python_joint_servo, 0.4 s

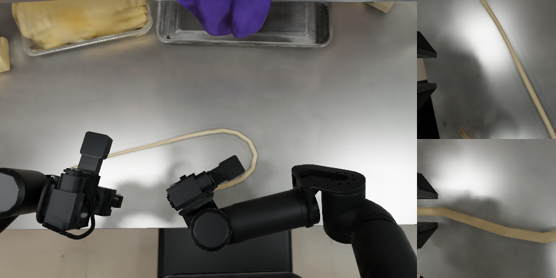R joints -41 -8 99 -109 -130 -74 -86, 204 85 21, -4 9 -100, -86 -50 -1, 29. L joints 19 74 0 -139 145 55 83, 194 266 145, 1 0 -100, -20 -98 0, 31. Camera 193 2 917, 18 4 -98, 0 -100 -4
right.servo_j([-0.708, -0.137, 1.723, -1.909, -2.273, -1.286, -1.493])
right.gripper.move(0.029)
left.servo_j([0.337, 1.293, 0.003, -2.419, 2.532, 0.961, 1.442])
left.gripper.move(0.031)

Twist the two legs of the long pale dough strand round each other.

right.servo_j([-0.790, -0.155, 1.707, -1.967, -2.286, -1.328, -1.572])
right.gripper.move(0.050)
left.servo_j([0.050, 1.241, -0.318, -2.392, 2.503, 1.041, 1.484])
left.gripper.move(0.030)
